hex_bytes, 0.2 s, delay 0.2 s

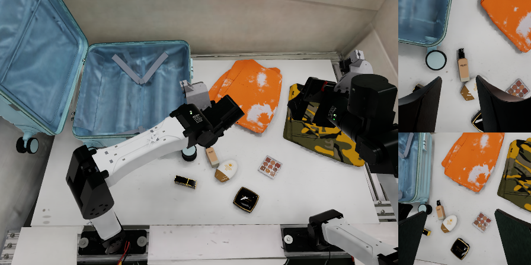R 261 594 433, -20 44 87, 95 30 7, 95. L 0 748 460, -9 69 71, 97 -12 23, 49. Camera 955, -1 86 51, 100 1 0

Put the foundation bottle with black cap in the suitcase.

8008008008008008000126E48608808A98008037D0
